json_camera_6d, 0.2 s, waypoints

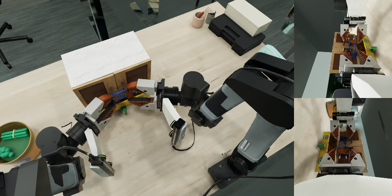R -53 -16 599, -99 -7 10, -5 -54 -84, 54. L -122 12 584, 56 -71 43, 4 54 84, 36. Camera 659, 0 -46 -89
{"right": {"position": [-0.053, -0.016, 0.599], "rotation": [-0.109, 0.840, -0.531, -0.050, -0.538, -0.841], "gripper": 0.054}, "left": {"position": [-0.122, 0.012, 0.584], "rotation": [0.826, 0.452, -0.337, 0.045, 0.543, 0.838], "gripper": 0.036}}

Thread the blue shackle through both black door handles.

{"right": {"position": [-0.053, -0.017, 0.600], "rotation": [-0.106, 0.843, -0.527, -0.044, -0.533, -0.845], "gripper": 0.075}, "left": {"position": [-0.124, 0.012, 0.584], "rotation": [0.828, 0.454, -0.328, 0.038, 0.539, 0.842], "gripper": 0.060}}
